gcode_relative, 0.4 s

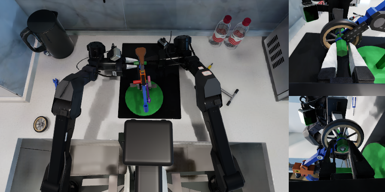R 512 -38 135, -9 100 -3, 8 -3 -100, 19. L 509 16 136, 4 -99 -15, -100 -4 0, 16. Camera 74 -20 929, 32 0 -95, -4 -100 -1

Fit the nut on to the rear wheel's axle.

T1 G91 G1 X-1.0 Y-1.1 Z-2.4 A0.0 B1.9 C0.2 S33.9
T2 G91 G1 X-0.1 Y1.5 Z0.4 A0.0 B0.0 C0.0 S30.9
